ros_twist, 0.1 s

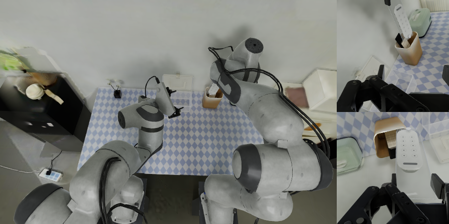R 575 -235 349, 35 8 -93, 20 97 16, 56. L 415 -9 347, 60 -65 -46, -80 -44 -41, 87. Camera -93 23 1136, 48 2 -88, 5 -100 1

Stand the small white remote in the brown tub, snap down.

right_twist: {linear: {x: 0.033, y: -0.014, z: -0.029}, angular: {x: -0.20, y: -0.10, z: 0.20}}
right_gripper: {position: 0.016}
left_twist: {linear: {x: 0.000, y: 0.000, z: 0.000}, angular: {x: 0.00, y: 0.00, z: 0.00}}
left_gripper: {position: 0.088}
